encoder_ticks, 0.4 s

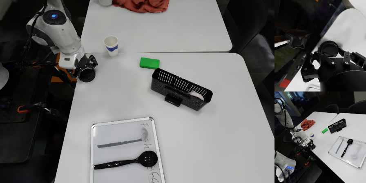R joints 11 44 14 -147 45 194 33, 338 106 4, 0 0 -100, 84 54 0, 79. Camera 584 -340 666, 2 45 -89, 100 -6 -1
2176,2554,2207,372,2565,4256,2421,79

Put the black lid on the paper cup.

2308,2424,2107,330,2591,4144,2451,39
